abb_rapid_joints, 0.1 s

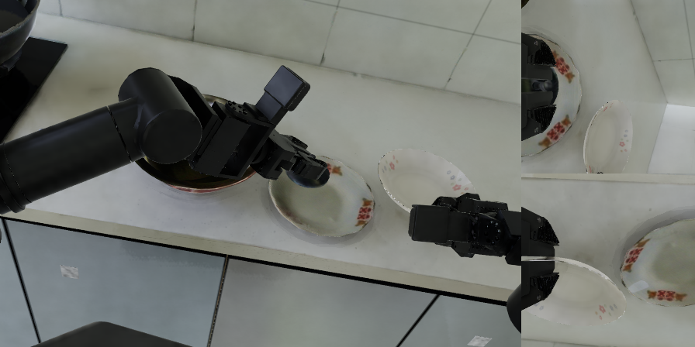R joints -112 -81 106 -113 -3 27 45, 582 -390 80, 68 7 -73, 72 7 69, 5. L joints -90 14 -73 -74 89 45 14, 636 -155 115, 57 -64 -53, -74 -67 2, 14. Camera -18 -27 708, 71 -5 -70, 9 -98 17
T_ROB_R: MoveAbsJ [-111.7,-80.6,106.4,-112.9,-3.3,26.7,44.8], vmax, fine, tool0;
T_ROB_R: g_MoveTo 5.0;
T_ROB_L: MoveAbsJ [-90.1,13.5,-72.7,-73.8,89.4,44.7,14.4], vmax, fine, tool0;
T_ROB_L: g_MoveTo 13.6;

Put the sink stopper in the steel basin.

T_ROB_R: MoveAbsJ [-112.0,-77.8,106.0,-115.8,-3.9,30.7,46.0], vmax, fine, tool0;
T_ROB_R: g_MoveTo 0.0;
T_ROB_L: MoveAbsJ [-90.0,17.7,-71.8,-76.3,90.0,44.9,14.8], vmax, fine, tool0;
T_ROB_L: g_MoveTo 0.0;
